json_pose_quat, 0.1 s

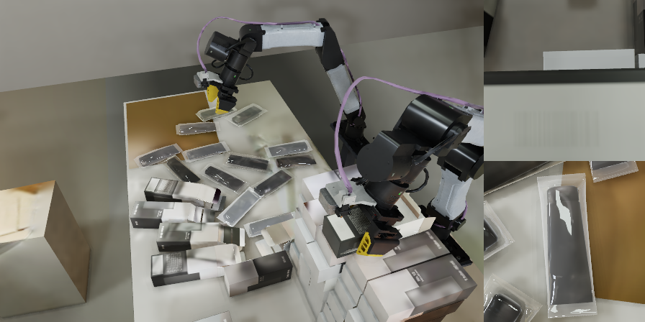R 501 -313 204, 49 5 -87, 9 -100 -1, 73. L 394 333 319, 43 5 -90, 0 -100 -5, 83. Camera 698 656 859, -21 -71 -68, -96 28 0
{"right": {"position": [0.501, -0.313, 0.204], "rotation": [0.015, -0.966, -0.042, -0.253], "gripper": 0.073}, "left": {"position": [0.394, 0.333, 0.319], "rotation": [0.026, -0.976, 0.004, -0.218], "gripper": 0.083}}

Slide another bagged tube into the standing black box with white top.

{"right": {"gripper": 0.072}, "left": {"position": [0.380, 0.328, 0.371], "rotation": [0.043, -0.954, 0.001, -0.296], "gripper": 0.084}}
